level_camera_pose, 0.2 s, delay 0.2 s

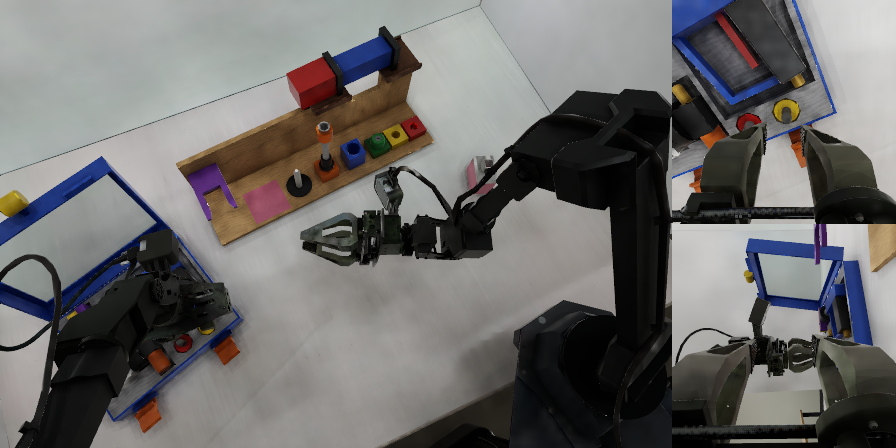R -45 613 205, -100 0 1, 0 100 -4, 45. L -226 685 94, 0 100 0, 96 0 27, 29. Camera 763, -1 94 35, 100 1 0
R489653301400500501500600496045 L444671273500600500596500527029

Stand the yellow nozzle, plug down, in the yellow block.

R489653301400500501500600496044 L444673273500600500596500527028
